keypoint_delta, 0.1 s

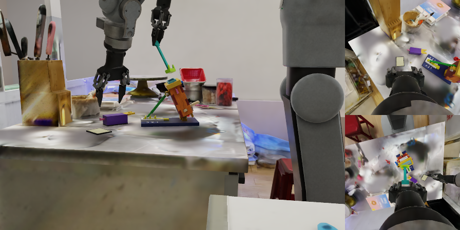R -58 -49 1181, -19 98 6, -37 -2 -93, 34. L -192 137 984, -19 93 32, 75 -7 65, 67. Camera 236, 0 18 98, 100 0 0

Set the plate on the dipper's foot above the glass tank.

R500500500487499469512500532 L496516502496503498494499487
